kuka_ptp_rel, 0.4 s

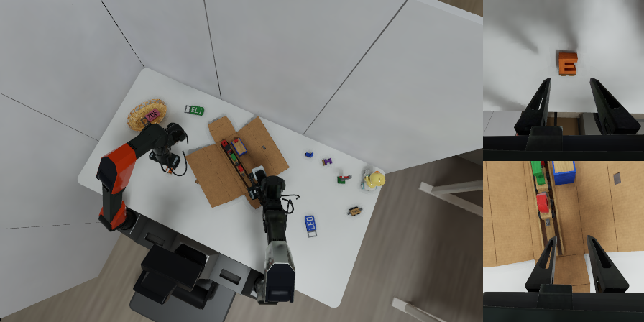R joints 24 105 -67 9 13 -18, 380 -129 89, 48 47 -74, 72 -70 3, 38. L joints -18 123 -103 82 -4 -21, 283 227 52, -25 -2 -97, 5 -100 1, 49. Camera 224 -130 1103, 19 8 -98, 41 -91 0

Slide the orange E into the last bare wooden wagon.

R: PTP_REL {A1 -0.12, A2 0.05, A3 -0.01, A4 0.07, A5 0.05, A6 -0.08}
R: GRIP(39.0)
L: PTP_REL {A1 -0.22, A2 -0.71, A3 3.56, A4 -2.87, A5 -0.05, A6 0.44}
L: GRIP(49.9)
